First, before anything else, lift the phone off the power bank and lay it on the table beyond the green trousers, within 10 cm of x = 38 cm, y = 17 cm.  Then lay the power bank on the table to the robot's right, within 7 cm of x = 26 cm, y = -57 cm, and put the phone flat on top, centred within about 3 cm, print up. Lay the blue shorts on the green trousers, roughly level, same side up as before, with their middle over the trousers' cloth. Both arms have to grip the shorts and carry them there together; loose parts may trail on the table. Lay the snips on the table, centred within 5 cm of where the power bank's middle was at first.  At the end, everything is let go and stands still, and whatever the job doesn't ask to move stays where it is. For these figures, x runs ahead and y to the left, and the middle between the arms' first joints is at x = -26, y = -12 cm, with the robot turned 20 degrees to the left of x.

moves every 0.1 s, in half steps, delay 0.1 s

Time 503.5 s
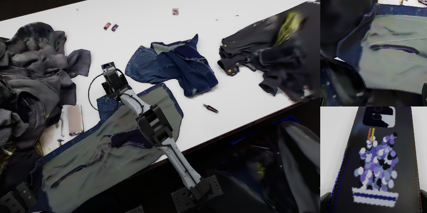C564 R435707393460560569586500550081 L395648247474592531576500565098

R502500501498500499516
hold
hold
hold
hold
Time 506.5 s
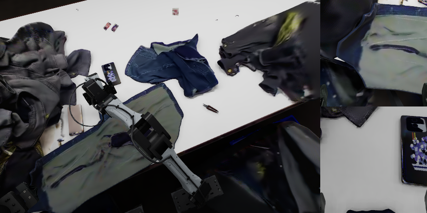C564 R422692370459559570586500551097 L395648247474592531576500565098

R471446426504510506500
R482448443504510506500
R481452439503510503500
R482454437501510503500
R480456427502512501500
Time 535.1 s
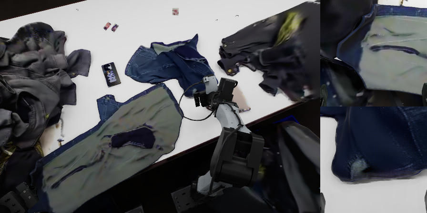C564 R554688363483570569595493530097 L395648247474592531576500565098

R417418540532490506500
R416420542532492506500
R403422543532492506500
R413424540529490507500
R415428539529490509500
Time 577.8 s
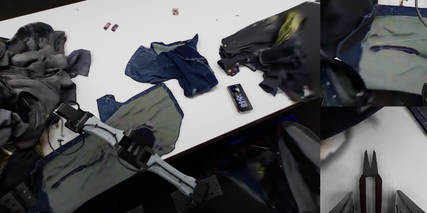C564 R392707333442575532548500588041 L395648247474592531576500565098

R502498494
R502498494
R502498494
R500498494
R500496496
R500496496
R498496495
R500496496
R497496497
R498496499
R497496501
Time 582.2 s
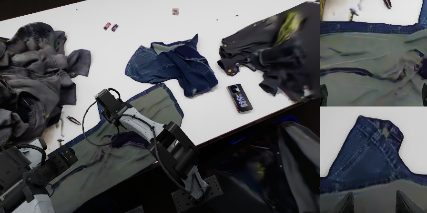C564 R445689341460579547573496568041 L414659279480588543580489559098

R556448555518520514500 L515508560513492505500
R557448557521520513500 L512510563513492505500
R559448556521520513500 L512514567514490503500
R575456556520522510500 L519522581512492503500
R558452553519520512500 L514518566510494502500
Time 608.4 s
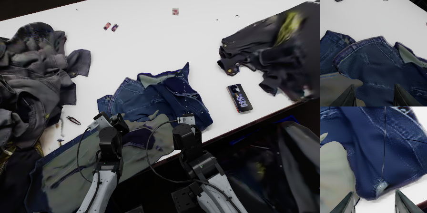C564 R527673310503571571599489507039 L453674325484541590581453535040

hold
hold
hold
hold
hold
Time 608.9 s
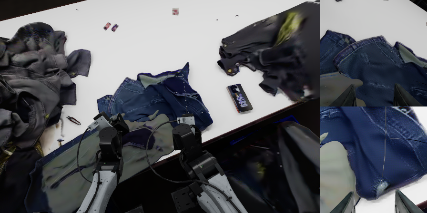C564 R527673310503571571599489507039 L453674325484541590581453536040

hold
hold
hold
hold
hold
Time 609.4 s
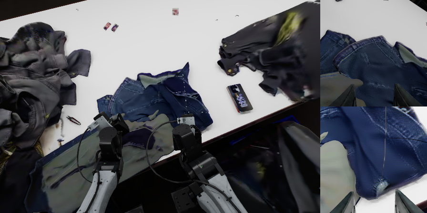C564 R527673310503571571599489507039 L453674325484541590581453536040

done
